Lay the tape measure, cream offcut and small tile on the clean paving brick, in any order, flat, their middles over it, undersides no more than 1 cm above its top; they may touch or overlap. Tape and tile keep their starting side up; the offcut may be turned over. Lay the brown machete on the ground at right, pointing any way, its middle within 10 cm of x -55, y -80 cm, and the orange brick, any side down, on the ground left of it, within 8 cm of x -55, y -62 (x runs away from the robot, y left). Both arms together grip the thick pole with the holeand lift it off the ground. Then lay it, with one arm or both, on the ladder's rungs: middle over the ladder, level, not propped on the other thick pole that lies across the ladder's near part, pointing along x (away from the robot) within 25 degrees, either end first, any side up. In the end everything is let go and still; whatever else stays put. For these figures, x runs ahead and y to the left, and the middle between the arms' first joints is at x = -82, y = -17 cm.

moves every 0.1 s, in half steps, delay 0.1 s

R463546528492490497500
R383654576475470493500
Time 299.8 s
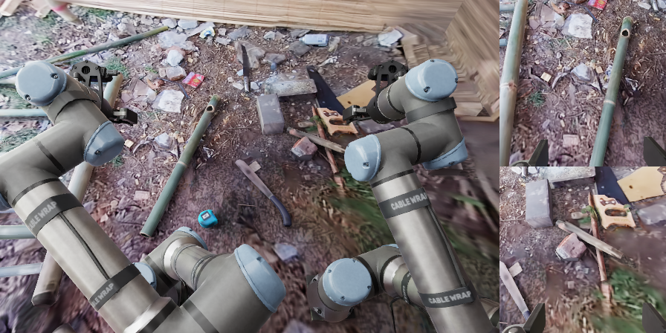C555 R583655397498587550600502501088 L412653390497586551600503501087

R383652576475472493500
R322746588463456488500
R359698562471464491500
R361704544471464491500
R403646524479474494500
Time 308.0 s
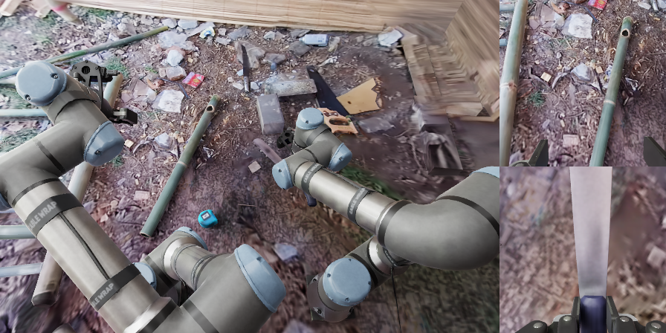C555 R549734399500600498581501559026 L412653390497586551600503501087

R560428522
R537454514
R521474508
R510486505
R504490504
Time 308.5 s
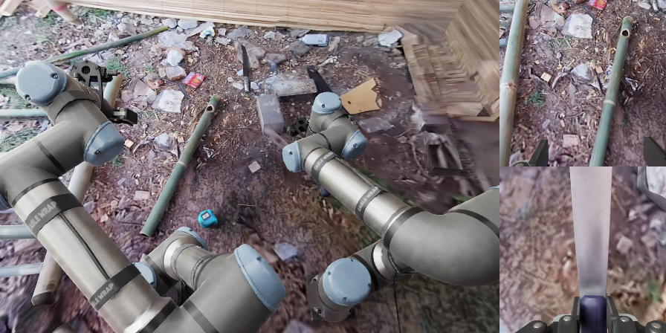C555 R558724402500600498581501559026 L412653390497586551600503501087

R502494502
R500496502
hold
hold
hold
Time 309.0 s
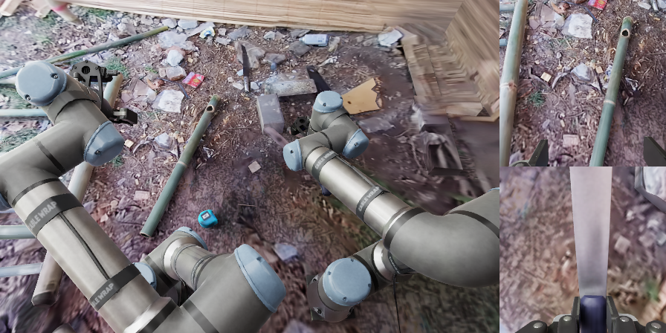C555 R558723403500600498580501559026 L412653390497586551600503501087

hold
R508502503
R531508507500502498490
R567516511500504498490
R613528514500508498490
R660540513500512498490
R705552503498516498490
R743560487498518498490
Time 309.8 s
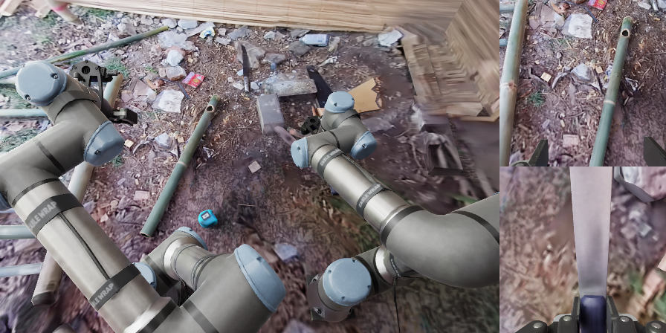C555 R570726405501600499582500557026 L412653390497586551600503501087

R697548482498514498490
R717552462498516498490
R732558438498516498490
R687548443498514498490
R710554419496516498490
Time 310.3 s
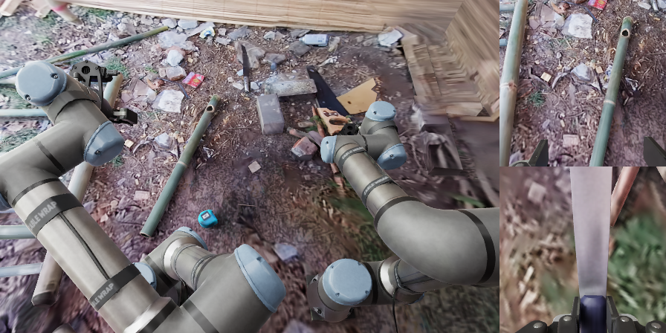C555 R603733402502600499587499550026 L412653390497586551600503501087

R718558392496518498490
R675546408496514500490
R685552381496516500490
R684554360496516500490
R686556338496516500490
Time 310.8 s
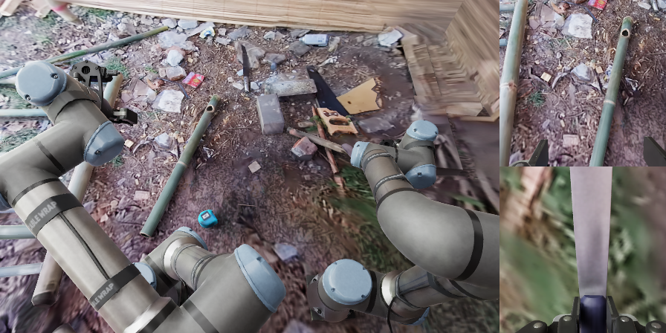C555 R632740389503600497590499543026 L412653390497586551600503501087

R675556327496516500490
R652552331496516500490
R620544352496514500490
R585534384498510500490
R552522423498506500490
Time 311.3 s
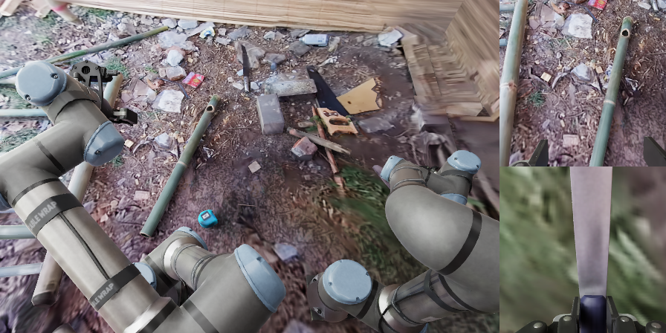C555 R657747366503600496594499535026 L412653390497586551600503501087

R527514453
R513510475
R505506486
R501506492
R499506494
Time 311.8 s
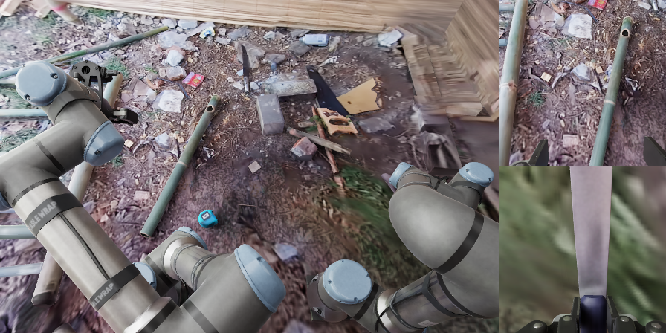C555 R662749359503600495594499533026 L412653390497586551600503501087

R498504496
R498504498
hold
hold
hold
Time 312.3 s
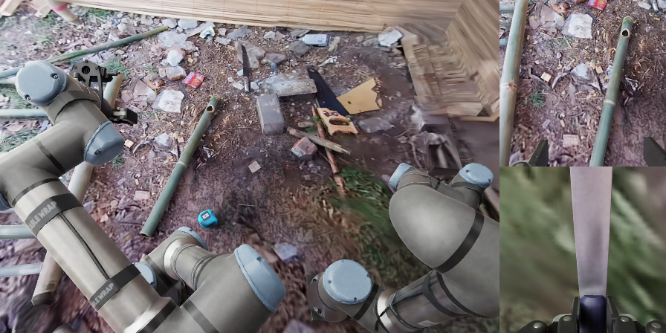C555 R662750358503600495594499533026 L412653390497586551600503501087

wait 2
R500500502
R500502502
hold
R500506502
R500506500
R500508500
R500508500
R500508500
R500506500
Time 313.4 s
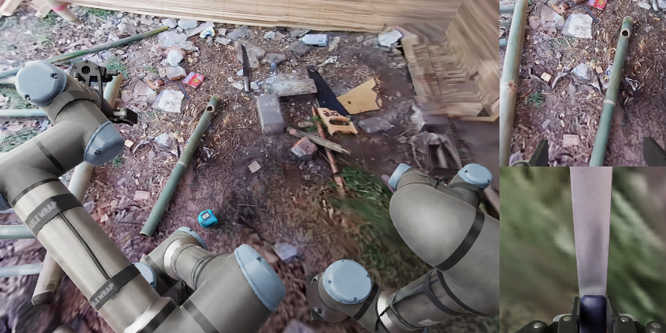C555 R662751358503600495594499533026 L412653390497586551600503501087

R500506498
R498508498
R498506498
R498508498
R500508500
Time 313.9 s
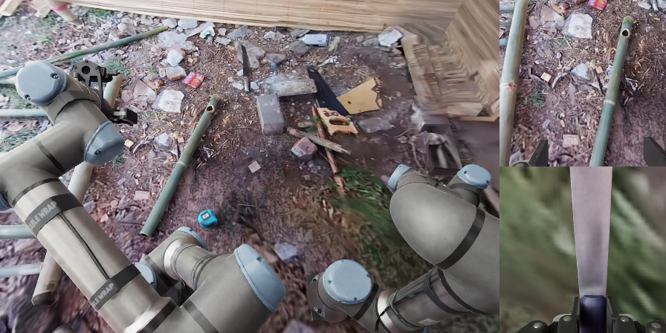C555 R662752358503600495594499533026 L412653390497586551600503501087

R500508500
R500508500
R500508500
R500506498
R500506498
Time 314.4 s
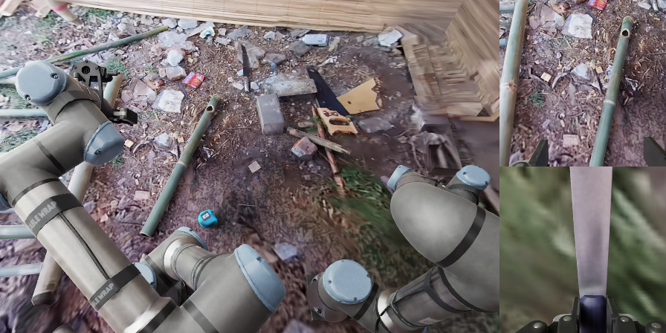C555 R662753358503600495594499533026 L412653390497586551600503501087

R500506498
R500506498
R500508498
R500508498
R500508498
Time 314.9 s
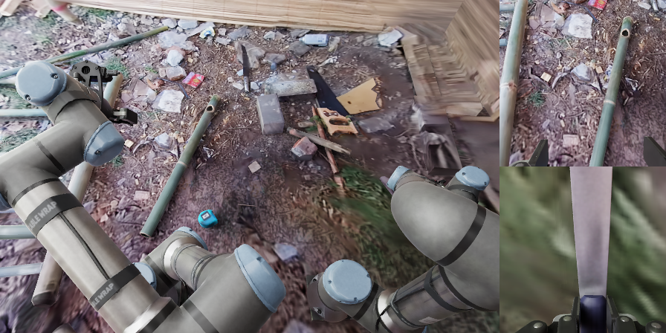C555 R662754358503600495594499533026 L412653390497586551600503501087

R500508498
R500508498
R500506498
R500506498
R500506498
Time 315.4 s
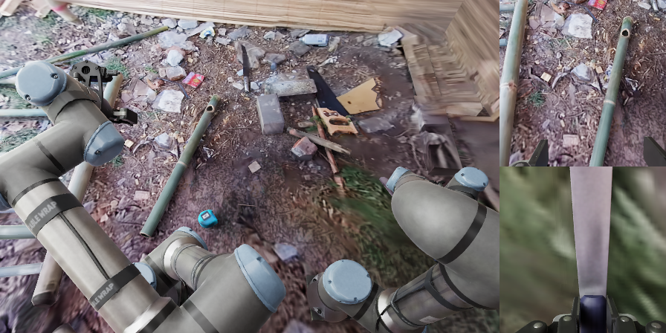C555 R662755358503600495594499533026 L412653390497586551600503501087

R500506498
R500508498
R500508498
R500508498
R500508500
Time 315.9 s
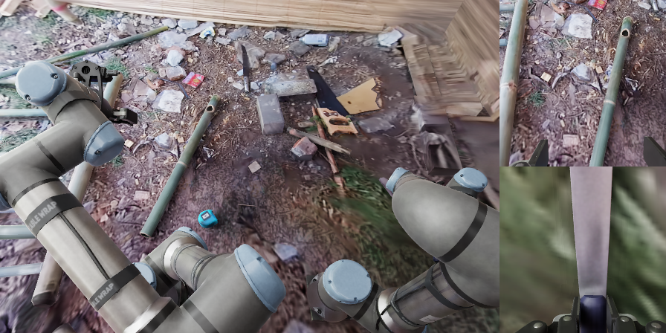C555 R662756358503600495594499533026 L412653390497586551600503501087

R500508500
R500506500
R500506498
R500508498
R500508498
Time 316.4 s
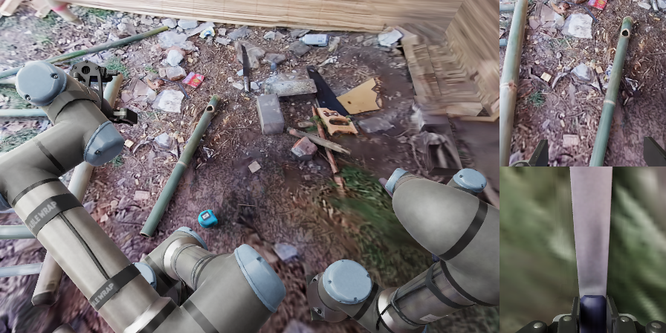C555 R662757358503600495594499533026 L412653390497586551600503501087

R500508498
R500508498
R500506498
R500506498
R500508498
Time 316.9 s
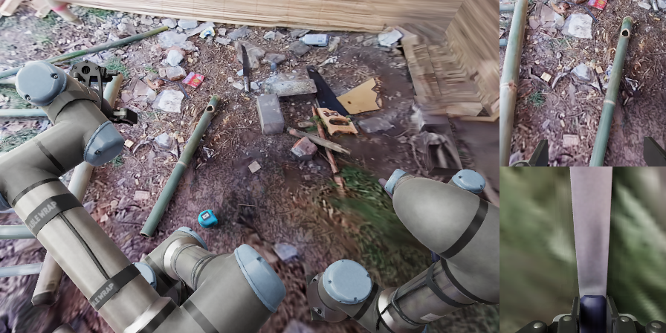C555 R662758358503600495594499533026 L412653390497586551600503501087

R500506498
R498508498
R498508498
R498508498
R500508498
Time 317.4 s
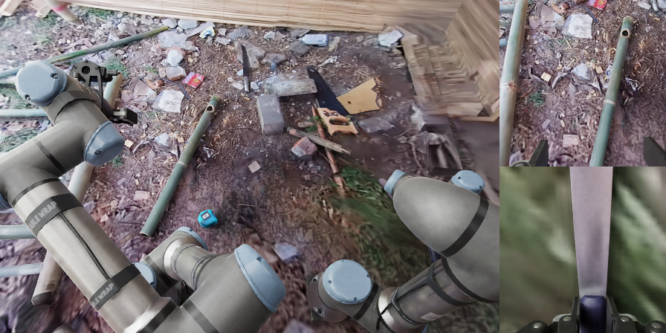C555 R662759358503600495594499533026 L412653390497586551600503501087

R500508498
R500500500
R500500500
R500498500
hold
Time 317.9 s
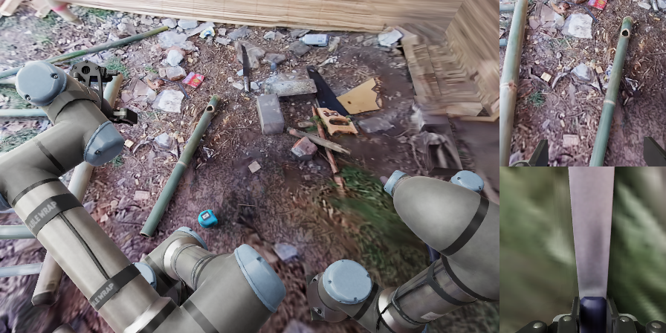C555 R662759358503600495594499533026 L412653390497586551600503501087

R500498500500500500523
R500496500500500500523
R500496500500500500523
R500496500500500500523
R500474502500500500514
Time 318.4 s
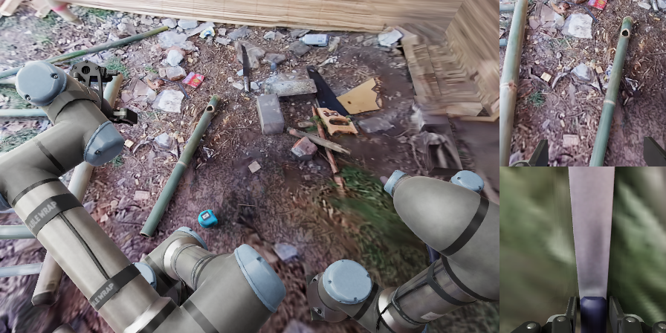C555 R662759358503600495594499533041 L412653390497586551600503501087

R500454502
R497450506500500500539
R497452508500500500539
R492450519500500500540
R489448531500500500539
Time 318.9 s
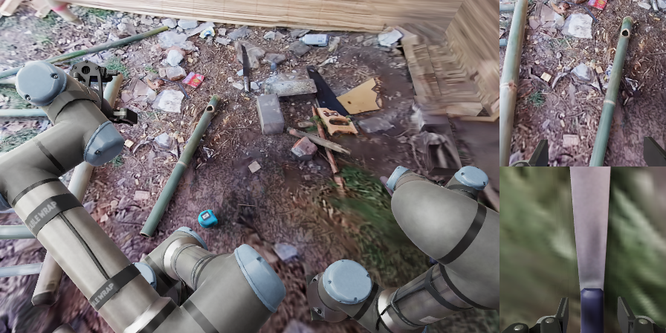C555 R662754359503600495594499533056 L412653390497586551600503501087

R489458527500500500524
R492470521500500500509
R495484514
R497492508
R500496504
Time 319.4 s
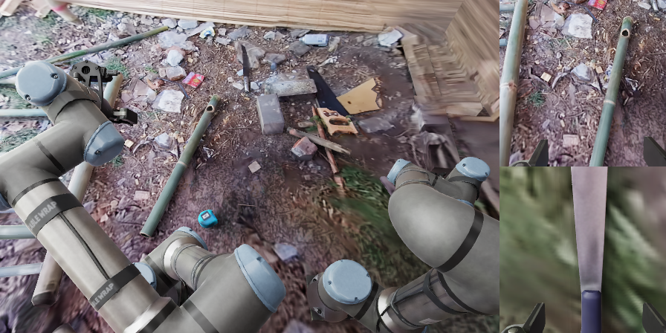C555 R661748362503600495594499533088 L412653390497586551600503501087

hold
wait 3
R497502512500496500500
R483500550500488500500
R458498610498476498500
R423498677498460498500
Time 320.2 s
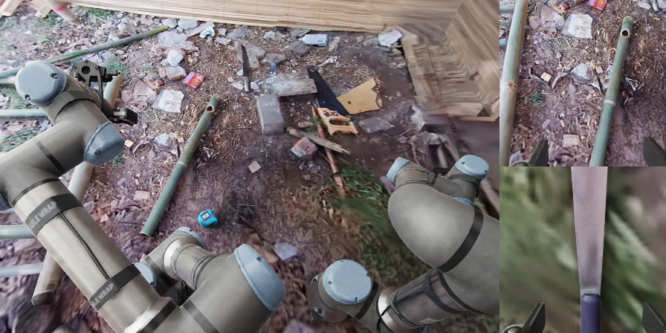C555 R660748365503600495594499535088 L412653390497586551600503501087

R378498739496446498500
R393500700496454498500
R347500729494446497500
R380502666496460498500
R329502697496452496500
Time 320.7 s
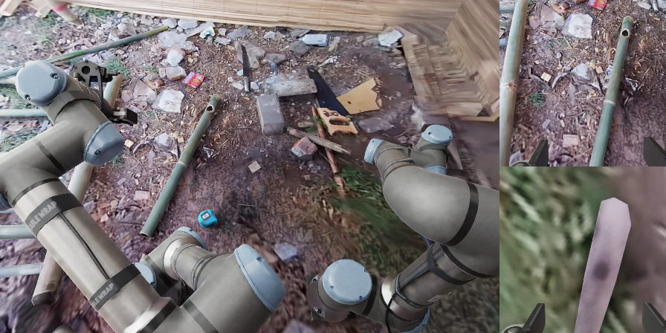C555 R645747394506600494583498556088 L412653390497586551600503501087

R364504647496462498500
R307504675496452496500
R348504631496464498500
R293506651496454496500
R255510651496448496500
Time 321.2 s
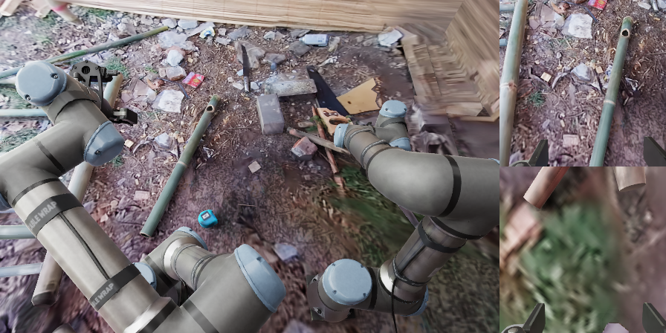C555 R622747420508599494568498573088 L412653390497586551600503501087

R294508621498458496500
R275510611498456496500
R292510589498460496500
R324510568498468498500
R373508545498476498500
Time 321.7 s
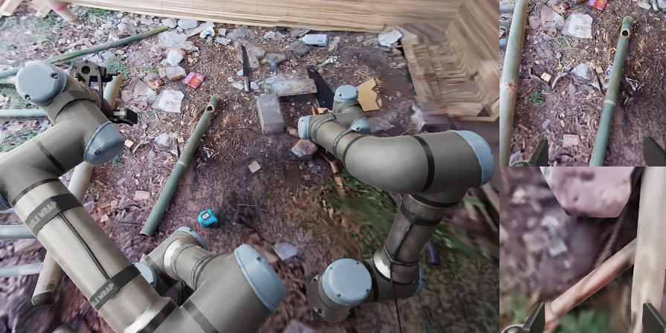C555 R590748438512599496550498587088 L412653390497586551600503501087

R421506526498486498500
R459504512500492498500
R481504506
R492504501
R496502502
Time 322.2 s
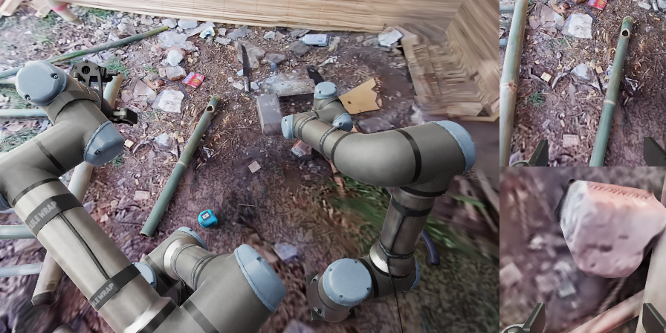C555 R577749443513599496543498590088 L412653390497586551600503501087

R498502500
hold
hold
R502502498
R502502498
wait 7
R503506494497502512500
R505514488494506523500
R505524486494506523500
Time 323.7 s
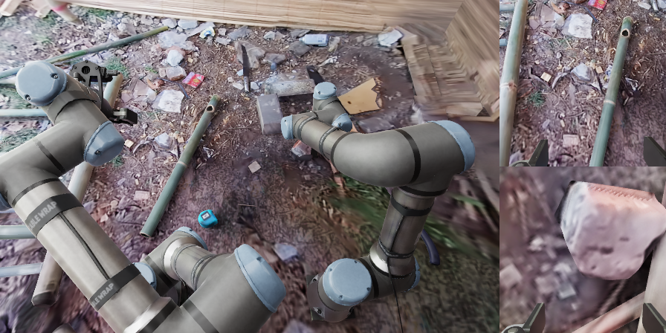C555 R577750442511599496543499590088 L412653390497586551600503501087

R505532488496506520500
R503536492497504512500
R503540494499502506500
R502542496
R502542496
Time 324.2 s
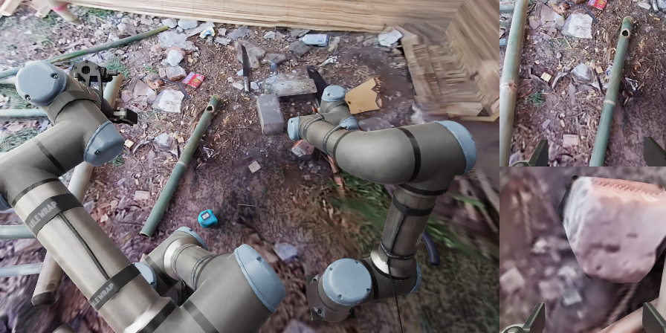C555 R578754441503600494545504589088 L412653390497586551600503501087

R502544496
R500544496
R500542500
R499542506
R496534516
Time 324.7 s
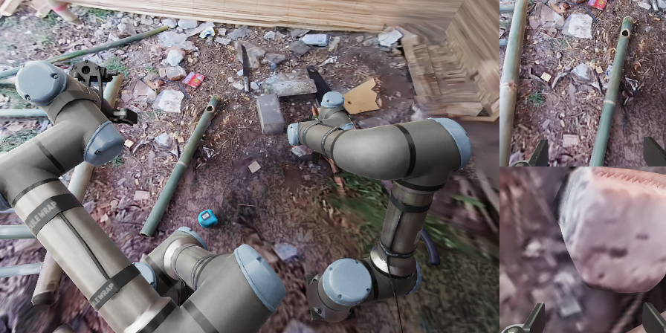C555 R578760441502600494545504589088 L412653390497586551600503501087

R494528523
R487520529
R480510534
R476506534
R472506533
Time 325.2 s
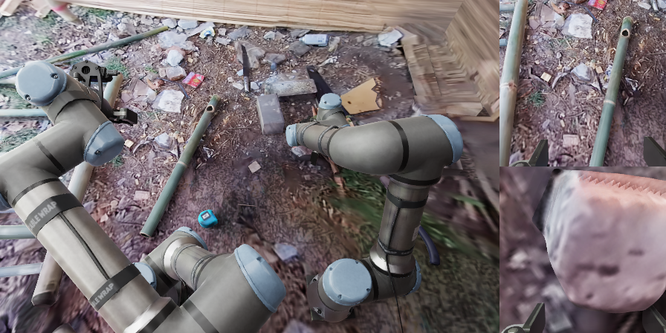C555 R577764444502600494545504589088 L412653390497586551600503501087

R473506531
R473504531
R477502524
R482500518
R487500513
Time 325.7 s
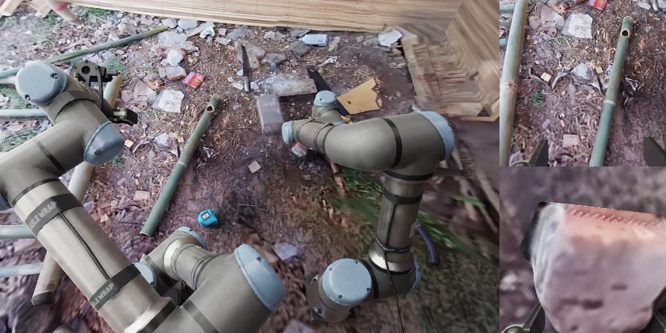C555 R573765448502600494545504589088 L412653390497586551600503501087

R491500507
R493498505500500500460
R496496504500500500460
R498496502500500500460
R498494502
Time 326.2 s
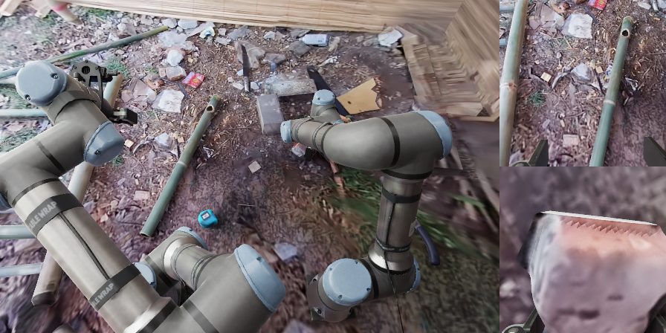C555 R572765449502600494545504589083 L412653390497586551600503501087

R498476500498500500460
R498454500500500500460
R498434502500500500460
R498418504
R500412504
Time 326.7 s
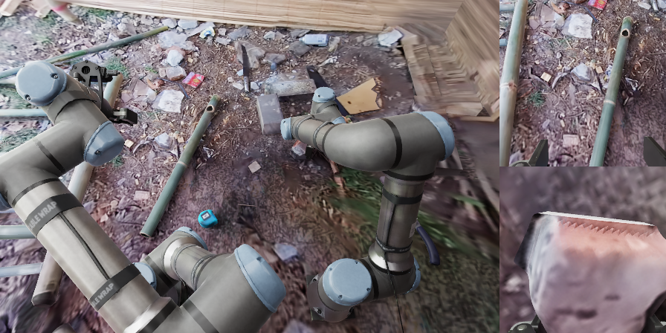C555 R572761449503600493545505589079 L412653390497586551600503501087

R500410504
R500428504
R500448502
R500468502
R500482502
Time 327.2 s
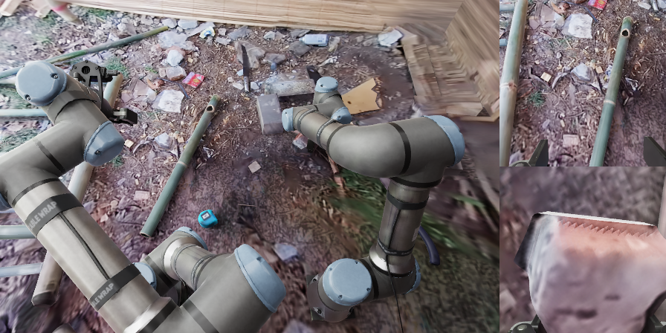C555 R572751449503600493545505589079 L412653390497586551600503501087

R500488502
R500492502
R500492502
R500496502
hold
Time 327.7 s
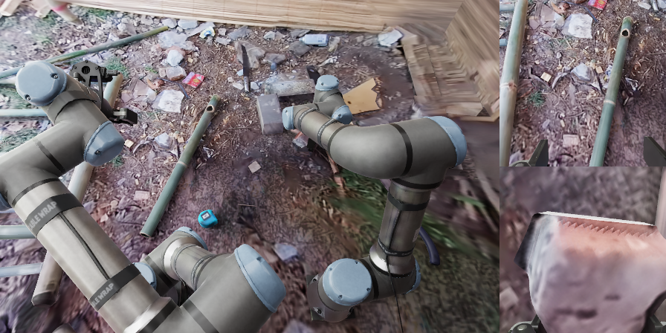C555 R572749449503600493545505589079 L412653390497586551600503501087

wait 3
R509498489
R538488460498500498490
R578476410498502496490
R622466350497504492490
R659462289495506489490
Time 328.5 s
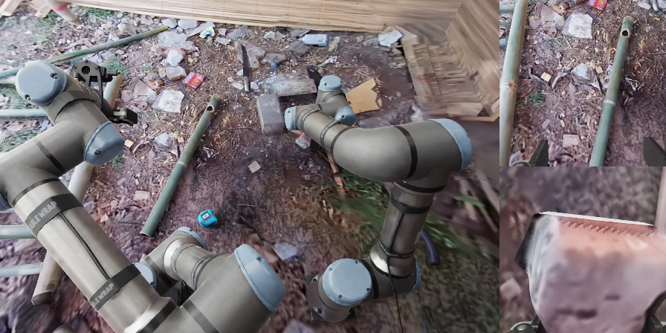C555 R576747445503600494545504589079 L412653390497586551600503501087

R632470319497504492490
R644478282495504491490
R645490250495506489490
R616496293495504491490
R617508263495506491490
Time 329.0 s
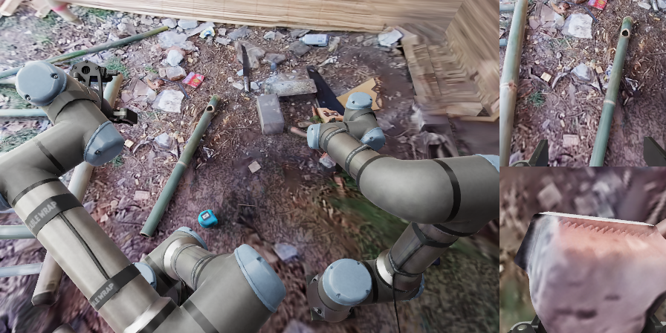C555 R600742412508599492548503588079 L412653390497586551600503501087

R608522252493506491490
R583522302495504493490
R576530297495504493490
R561534317495504493490
R546532348495502493490
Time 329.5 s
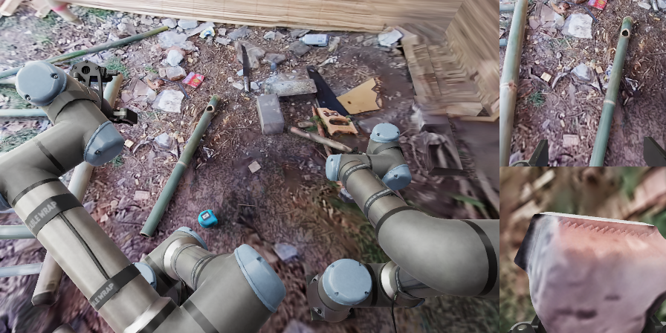C555 R612744383511599490550503587079 L412653390497586551600503501087

R532526391496502496490
R519518432
R510512461
R504506480
R503504488
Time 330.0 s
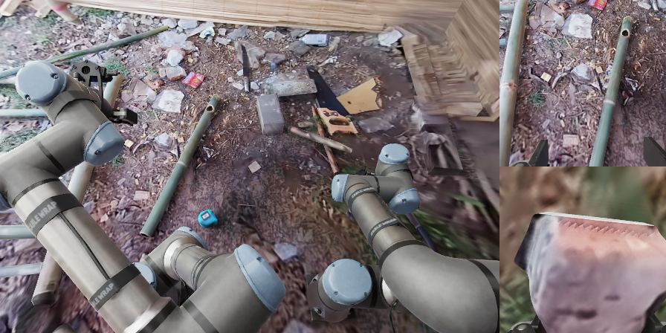C555 R617747368513598488551503586079 L412653390497586551600503501087

R501504494
R500502496
hold
hold
hold
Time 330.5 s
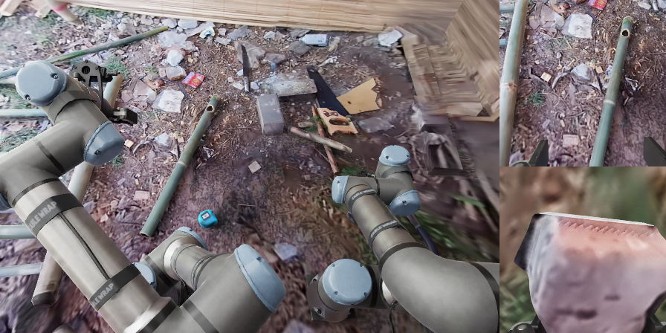C555 R617747367513598488551504586079 L412653390497586551600503501087

hold
R500502500
R500504500
R500506500
R500506500
R500508500
R500506500498500500490
R500508500
R500508500
R500508502
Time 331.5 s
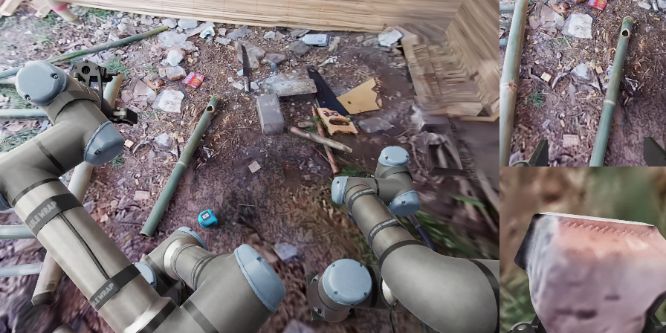C555 R617748367513598487551504586079 L412653390497586551600503501087

R500508502
R498508502
R498506500
R498506500
R500508500
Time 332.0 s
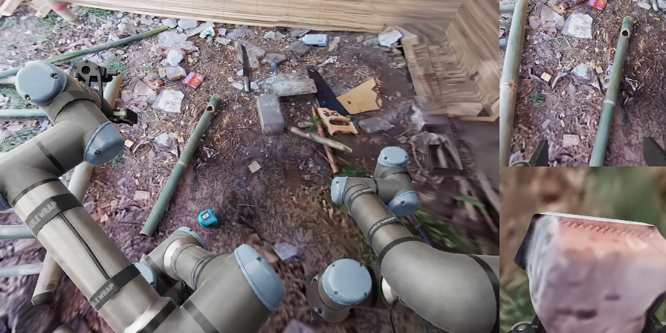C555 R617749367514598487551504586079 L412653390497586551600503501087

R500508500
R500508500
R500508500
R500506500
R500508500
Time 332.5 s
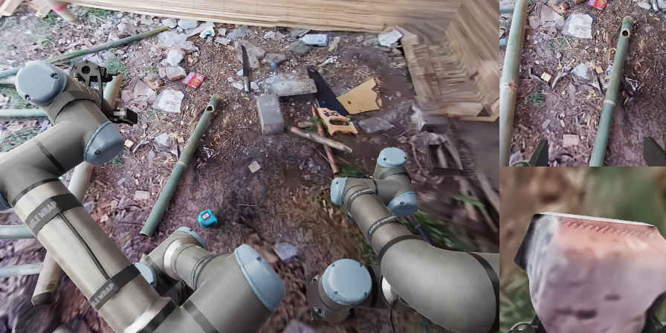C555 R617750367514598487551504586079 L412653390497586551600503501087

R500508500
R500508500
R500508500
R500508500
R500506500
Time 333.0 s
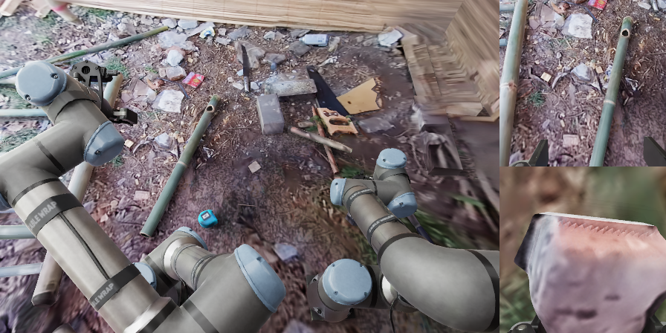C555 R617752367514598487551504586079 L412653390497586551600503501087

R500508500
R500508500
R500508500
R500508500
R500508500
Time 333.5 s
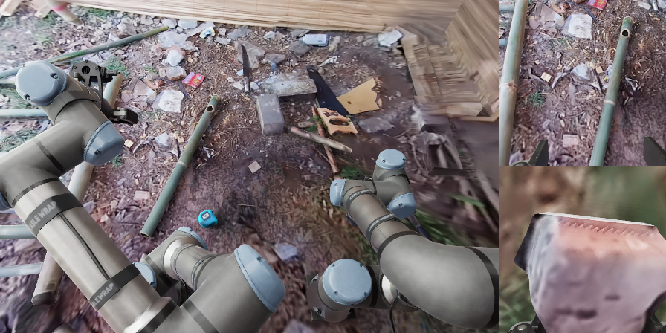C555 R617753367514598487551504586079 L412653390497586551600503501087

R500506500
R500506500
R500508500
R500508500
R500508500
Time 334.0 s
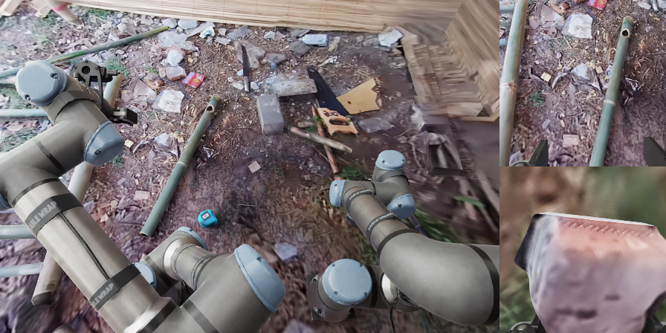C555 R617754367514598487551504586079 L412653390497586551600503501087

R500508500
R500506500
R500508502
R500508502
R500508500
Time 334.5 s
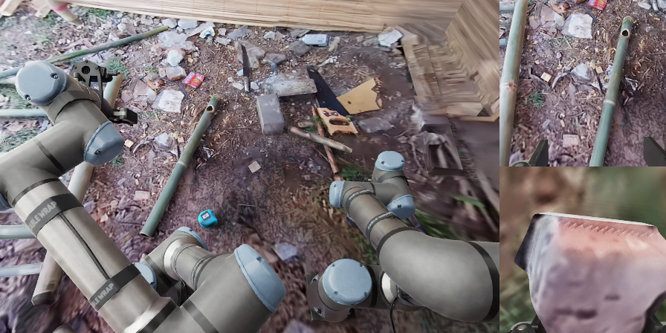C555 R617755367514598487551504586079 L412653390497586551600503501087

R500508500
R500508500
R500506500
R500508500
R500508500
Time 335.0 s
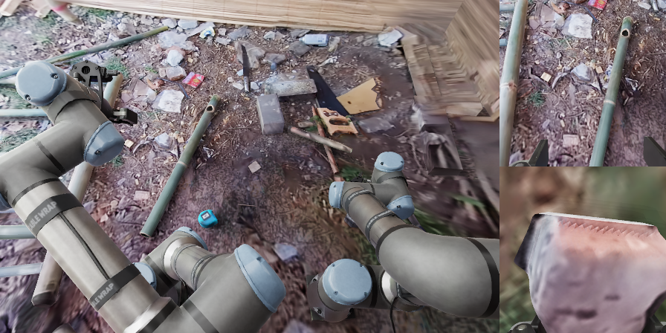C555 R617756367514598487551504586079 L412653390497586551600503501087

R500508500
R500508500
R500508500
R500506500
R500506500
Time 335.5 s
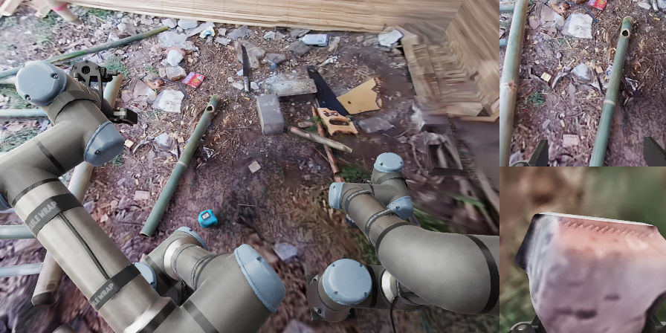C555 R617757367514598487551504586079 L412653390497586551600503501087

R500500500
hold
R500498498
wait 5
R500500498500500500514
R500498498500500500509
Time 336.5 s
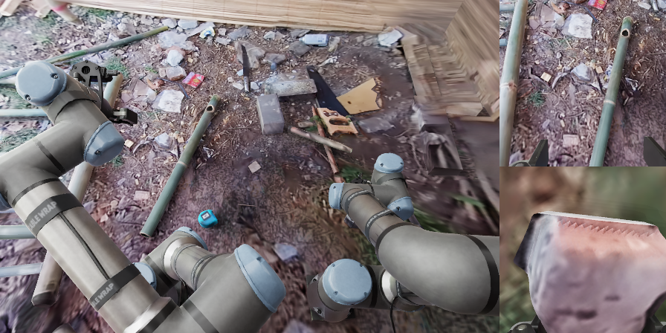C555 R617757366514598487551504586079 L412653390497586551600503501087

R500498498500500500509
R500498500500500500509
R502478500500500500507
R506458501
R504430504
